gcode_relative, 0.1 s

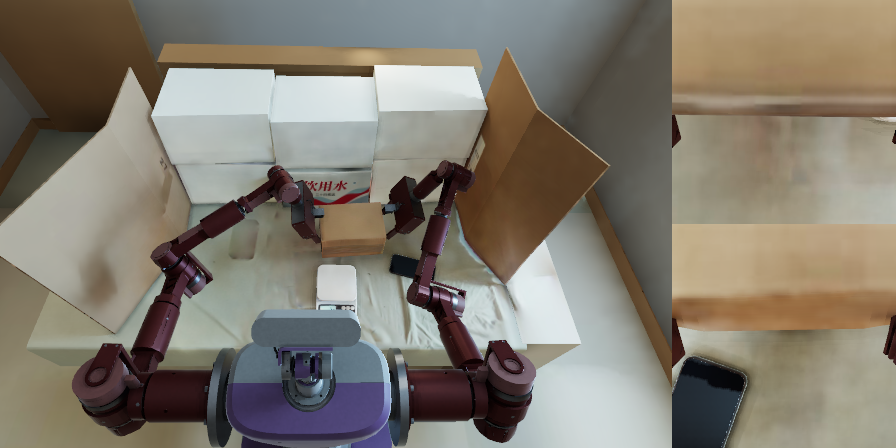R 591 -229 143, -3 45 -89, 100 7 0, 92. L 577 4 138, 3 -36 -93, -100 -8 0, 92. Camera -154 -27 1245, 56 -3 -83, -1 -100 3

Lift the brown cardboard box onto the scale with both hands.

T1 G91 G1 X-6.5 Y1.4 Z-0.3 A0.0 B0.0 C-0.6 S91.9
T2 G91 G1 X-3.6 Y1.2 Z-0.9 A0.0 B0.0 C-0.3 S91.8
